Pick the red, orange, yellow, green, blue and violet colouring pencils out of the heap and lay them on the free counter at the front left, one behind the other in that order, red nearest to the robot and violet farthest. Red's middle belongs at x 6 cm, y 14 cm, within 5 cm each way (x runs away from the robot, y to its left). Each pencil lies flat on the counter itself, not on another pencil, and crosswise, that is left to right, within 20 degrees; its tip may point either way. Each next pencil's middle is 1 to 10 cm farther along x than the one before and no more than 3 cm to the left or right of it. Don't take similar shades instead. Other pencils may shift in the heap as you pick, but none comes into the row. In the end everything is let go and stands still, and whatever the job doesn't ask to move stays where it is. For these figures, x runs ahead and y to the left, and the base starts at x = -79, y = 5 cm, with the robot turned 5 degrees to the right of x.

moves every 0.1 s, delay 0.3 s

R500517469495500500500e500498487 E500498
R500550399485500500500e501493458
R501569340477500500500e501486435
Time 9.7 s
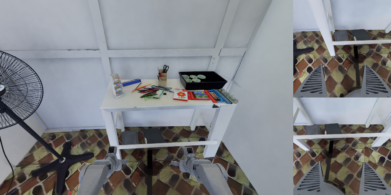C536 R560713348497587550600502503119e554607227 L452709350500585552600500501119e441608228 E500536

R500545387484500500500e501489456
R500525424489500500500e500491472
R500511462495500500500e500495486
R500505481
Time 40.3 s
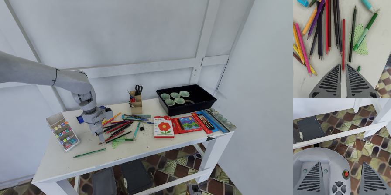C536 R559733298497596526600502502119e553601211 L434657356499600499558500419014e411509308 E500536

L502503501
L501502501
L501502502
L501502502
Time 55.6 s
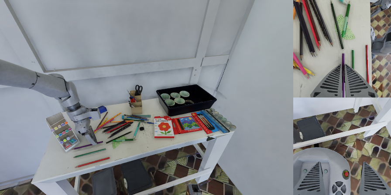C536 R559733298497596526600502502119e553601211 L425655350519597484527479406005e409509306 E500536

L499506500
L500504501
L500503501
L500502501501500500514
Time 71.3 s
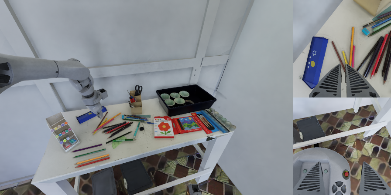C536 R559733298497596526600502502119e553601211 L422646398493596525585519450013e412516310 E500536

L504511497498492497500e506511504
L502506497499496499500e503505502
L502503498
L501501499
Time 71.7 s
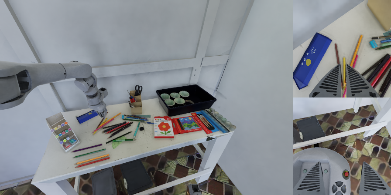C536 R559733298497596526600502502119e553601211 L424650400495597523594512468013e415522313 E500536

L502501499
hold
hold
hold
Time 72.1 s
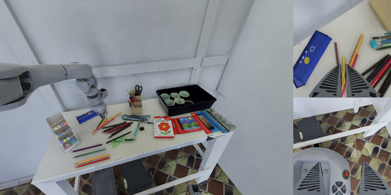C536 R559733298497596526600502502119e553601211 L425651399495597523594512469013e416523313 E500536

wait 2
L502503505
L503505509
L504505511
L504505511
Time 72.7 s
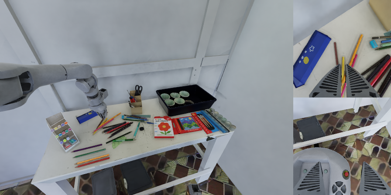C536 R559733298497596526600502502119e553601211 L425651400495597523594512469013e417524314 E500536

L505506511
L505506511
L505506511
L505506511
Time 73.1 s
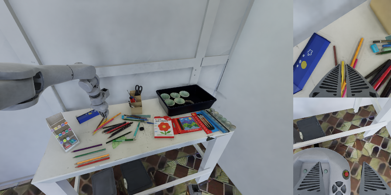C536 R559733298497596526600502502119e553601211 L427653404495597523594512469013e424525317 E500536

L504507509
L503508508
L501507505e523508504
L501506502
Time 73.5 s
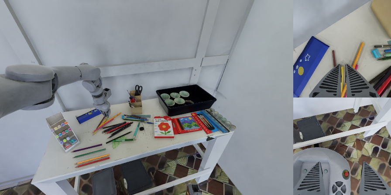C536 R559733298497596526600502502119e553601211 L428656408496597523594512469013e433528319 E500536

L500500504
L497500502
L494500495
L493500489
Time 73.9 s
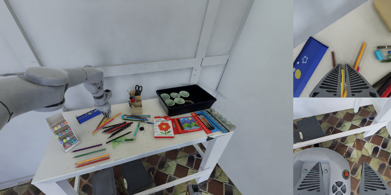C536 R559733298497596526600502502119e553601211 L428658409495597523594512469013e437530320 E500536

L496498492
L495498492
L496498489
L496499491
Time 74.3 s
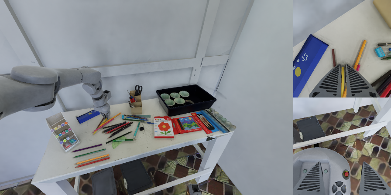C536 R559733298497596526600502502119e553601211 L426659406495597523594512469013e431529319 E500536

L497500496
L499500498
L501501499
L501502499
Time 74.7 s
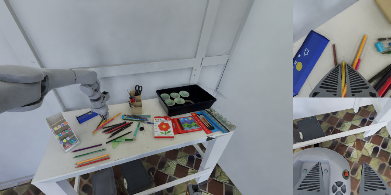C536 R559733298497596526600502502119e553601211 L425659403495597523594512469013e425527317 E500536

L501502499500500500488
L501501499500500500488
hold
hold
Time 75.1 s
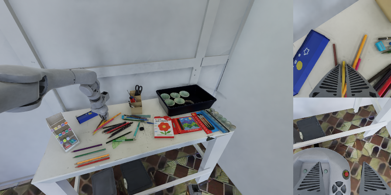C536 R559733298497596526600502502119e553601211 L425659403495597523594512469005e424527317 E500536

hold
L500498500
L500496500
L501493502
L502490504
L503491506500509500496
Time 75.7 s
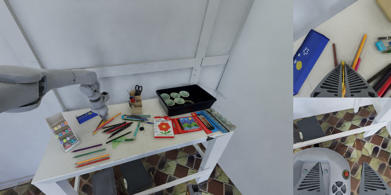C536 R559733298497596526600502502119e553601211 L425659402495597523594512469005e424527317 E500536

L503493506500517500496
L503491509500519500496
L505490511501519500496
L508489510501517500496
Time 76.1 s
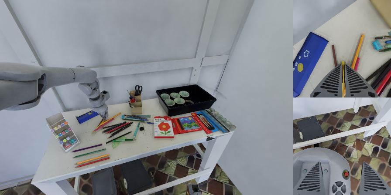C536 R559733298497596526600502502119e553601211 L425657403498597522590512458005e425525317 E500536

L511489507501515500496
L510491506501507500496
L508493504
L506496502500499500496
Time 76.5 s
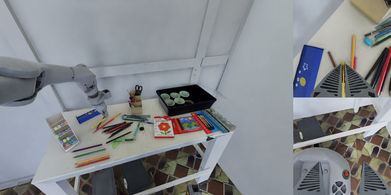C536 R559733298497596526600502502119e553601211 L428654405503597522577512437005e426523317 E500536

L506496502500498500496
L504497502
L503498501500498501496
L504498500500497500496
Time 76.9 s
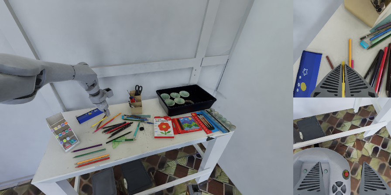C536 R559733298497596526600502502119e553601211 L431652406504597523577512438005e426522317 E500536

L504498500500497500496
L503499499500497500496
L504500499
L503500499500498500496
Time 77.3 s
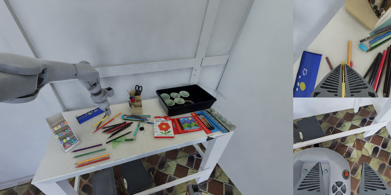C536 R559733298497596526600502502119e553601211 L432651407503597523579512440005e427521318 E500536

L503499499
L503499499500498500496
L501496500
L500493499
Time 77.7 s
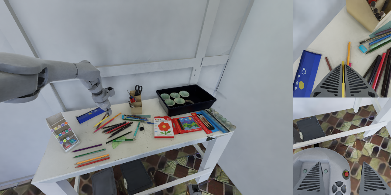C536 R559733298497596526600502502119e553601211 L434651406502597523581512443005e427521318 E500536

L500493500
L500496501
L500498501
hold
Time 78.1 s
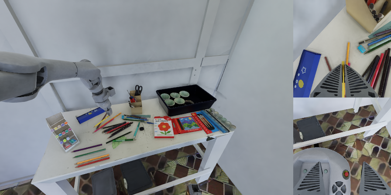C536 R559733298497596526600502502119e553601211 L434649406502597523582512444005e426520317 E500536

hold
hold
hold
hold
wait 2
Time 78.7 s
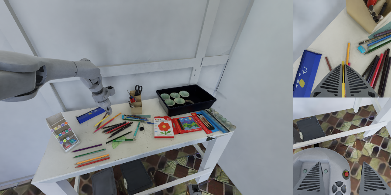C536 R559733298497596526600502502119e553601211 L434649406502597523582512444005e426519317 E500536

L500499499500501501496e500499500
L499497496500505501496e496494498
L497496489499511502496e489488495
L498494483499516501496e483483492
L500496470498518500496e478479488
L503497456496520499496e474477484
L509499442494521497496e473477481
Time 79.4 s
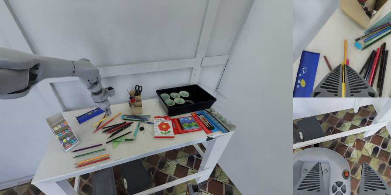C536 R559733298497596526600502502119e553601211 L434649400503598521573512433005e422515315 E500536

L514501429492521495496e473479479
L519500422491520493496e474482478
L523499422490518492496e476485479
L524497428491515491496e480489481
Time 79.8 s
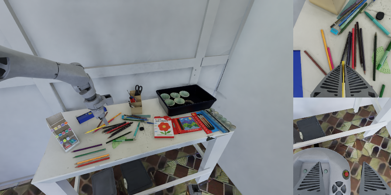C536 R559733298497596526600502502119e553601211 L436650375511599509550502414005e412508308 E500536

L521496442493511492496e485492484
L514495466497507495496e491495490
L506497488499503498496e496497496
hold
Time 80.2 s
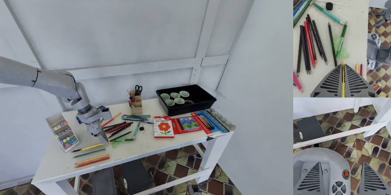C536 R559733298497596526600502502119e553601211 L445650345522597492531485406005e405503301 E500536

hold
hold
hold
hold
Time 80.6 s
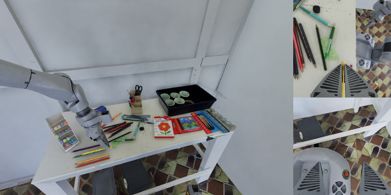C536 R559733298497596526600502502119e553601211 L447649342524597491528484405005e403502299 E500536

hold
hold
L496504499
L493507498
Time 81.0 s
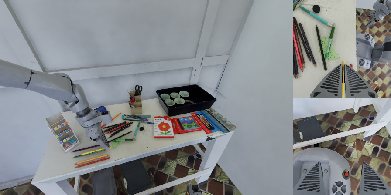C536 R559733298497596526600502502119e553601211 L447650342524597491528484405005e403502299 E500536

L491509496
L491508496
L490508496
L491508496
L495506497
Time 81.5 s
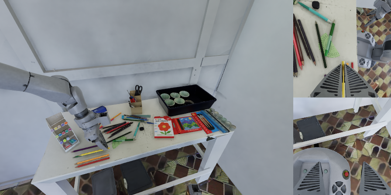C536 R559733298497596526600502502119e553601211 L444653341524597491528484405005e402503299 E500536

L495505497
L493506498
L494506498
L497506498
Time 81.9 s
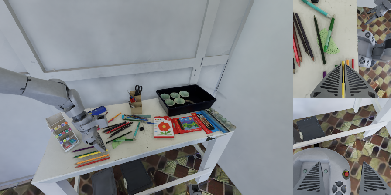C536 R559733298497596526600502502119e553601211 L441655340524597491528484405005e401505299 E500536

L499507499
L499506500
L500504501
L500502501
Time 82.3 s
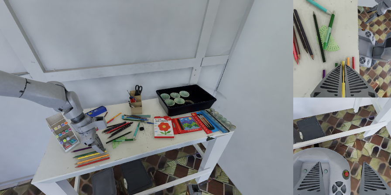C536 R559733298497596526600502502119e553601211 L440657339524597490528484405005e400506299 E500536

L500501501501500500514
L500501501501500500508
L500500501500500500505
hold
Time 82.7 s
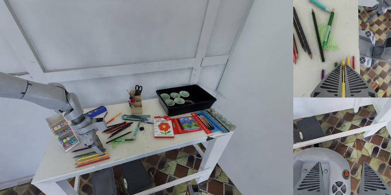C536 R559733298497596526600502502119e553601211 L440658339524597491528484405007e401507299 E500536

hold
hold
L500495500
L498490501
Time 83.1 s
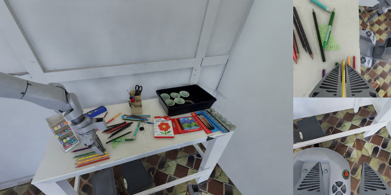C536 R559733298497596526600502502119e553601211 L439658339524597491528484405013e400507299 E500536

L497486501
L497485501
L498490501
L498496501
L498500500
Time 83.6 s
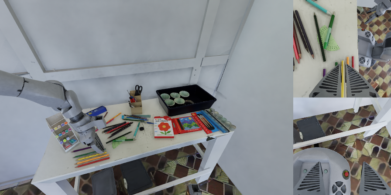C536 R559733298497596526600502502119e553601211 L439654339524597490528484405013e400505297 E500536

L498500499
L498500499
hold
B504495500
B505490500
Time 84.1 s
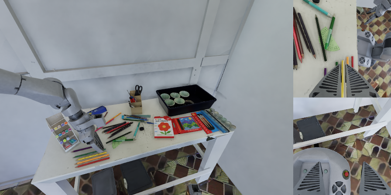C536 R559733298497596526600502502119e553601211 L439653339524597491528484405013e400504297 E500536

B507485499
B508482499
B509481500
B509480500
B509480500
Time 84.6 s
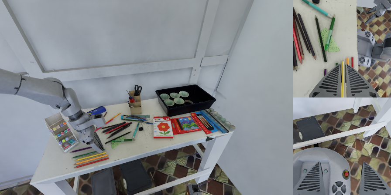C536 R560733299497596526600502502119e554601212 L440653340524597491528484405012e401504297 E500536

B509480500
B508480500
B508480500
B508480499
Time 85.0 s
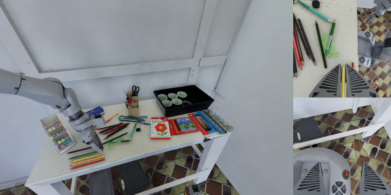C536 R559739297497596526600502502119e552607210 L438658338524597491528484405012e399509295 E500536

B509480499
B509480500
B509480500
B509480500
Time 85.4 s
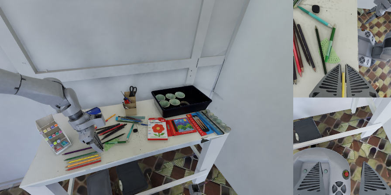C536 R562736301497596526600502501119e554604214 L442655342524597490527484405012e402506300 E500536

B509481499
B509481499
B509481500
B509480500
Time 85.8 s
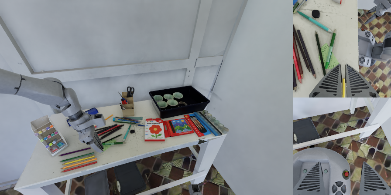C536 R559733297497596526600502502119e552602210 L439653339524597491528484405012e399504296 E500536

B509480499
B509480499
B508480499
B508480499
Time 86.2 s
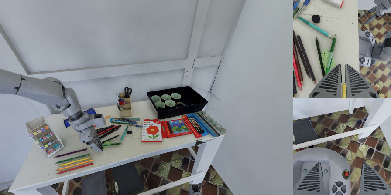C536 R561734299497596526600502503119e555602212 L441654340524597491528484405012e401505296 E500536

B508480500
B509480500
B509480499
B507485499
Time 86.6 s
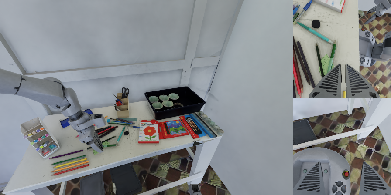C537 R560738294497596526600502502119e554606207 L440657335524597491528484405012e400508292 E500536

B506490500
B504494500
hold
hold
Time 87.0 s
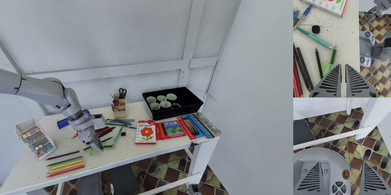C536 R558735298497596526600502502119e551603211 L437655339524597491528484405012e398506296 E500536

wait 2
L498500504501501501500e502500502
L493500516502503503500e510499510
L488500534503506506500e521500519
L490499548503510508500e531502528
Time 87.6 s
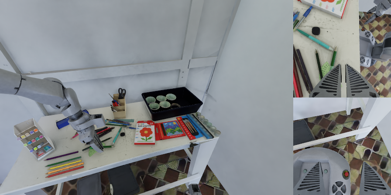C537 R557735296497596526600502503119e551603209 L436654336523597491528484405012e399505295 E500536

L497498556504513509500e540506532
L508497560504515509500e548509533
L523496561504516507500e554513532
L538497557504517506500e556517528
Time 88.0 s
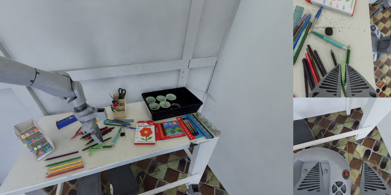C537 R557735296497596526600502503119e551603209 L431653355512599494518492402012e409506303 E500536

L549497549504517505500e556519522
L555499537502515503500e552520516
L553500526501513502500e545519511
L544503516501510501500e535515506
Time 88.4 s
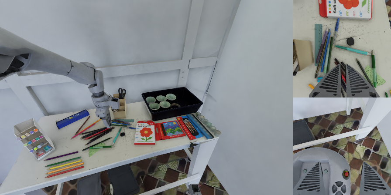C537 R557735296497596526600502503119e551603209 L443650379501600498496499400012e428511313 E500536

L529503508501506501500e522509503
L514502502e509504501
L504501500
hold
